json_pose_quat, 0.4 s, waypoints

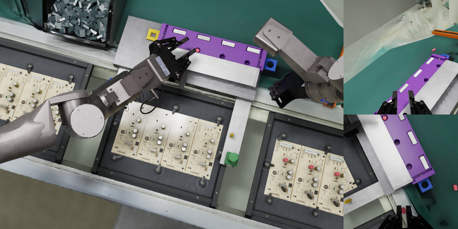R 415 -83 68, 15 32 -94, 90 -44 -1, 7. L 443 114 89, 80 -56 -24, -61 -73 -32, 19. Camera 141 45 854, 20 8 -98, 27 -96 -2
{"right": {"position": [0.415, -0.083, 0.068], "rotation": [0.098, -0.836, -0.519, -0.149], "gripper": 0.007}, "left": {"position": [0.443, 0.114, 0.089], "rotation": [0.086, 0.701, -0.357, 0.611], "gripper": 0.019}}

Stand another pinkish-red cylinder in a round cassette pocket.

{"right": {"position": [0.446, -0.015, 0.081], "rotation": [0.104, -0.802, -0.570, -0.145], "gripper": 0.000}, "left": {"position": [0.438, 0.130, 0.093], "rotation": [0.070, 0.663, -0.473, 0.575], "gripper": 0.020}}
